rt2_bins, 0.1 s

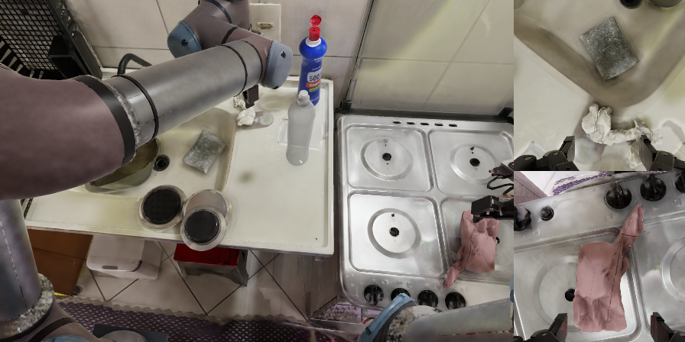R 375 -468 123, 11 -2 -99, 20 98 0, 87. L 659 136 176, 2 -1 -100, 79 61 1, 70. Camera 77 -1 835, 47 10 -88, 11 -99 -5

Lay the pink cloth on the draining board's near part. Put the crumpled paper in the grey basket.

0 128 128 128 128 128 128 1 128 128 128 128 128 128 51
